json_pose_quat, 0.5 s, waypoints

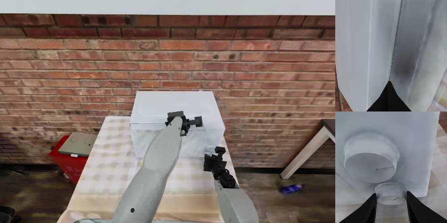R 653 -166 56, 91 9 -41, 0 -98 -21, 37. L 681 17 280, 71 -4 -71, -70 -13 -70, 0. Base. Camera 156 60 830, 74 0 -67, 0 -100 0
{"right": {"position": [0.653, -0.166, 0.056], "rotation": [0.090, -0.838, 0.060, -0.535], "gripper": 0.037}, "left": {"position": [0.681, 0.017, 0.280], "rotation": [0.241, -0.689, 0.614, -0.299], "gripper": 0.000}, "base": [0.000, 0.000, 0.000]}

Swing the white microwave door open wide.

{"right": {"position": [0.652, -0.166, 0.054], "rotation": [-0.152, -0.831, -0.093, -0.527], "gripper": 0.033}, "left": {"position": [0.681, 0.014, 0.265], "rotation": [0.241, -0.687, 0.615, -0.302]}, "base": [0.000, 0.000, 0.004]}
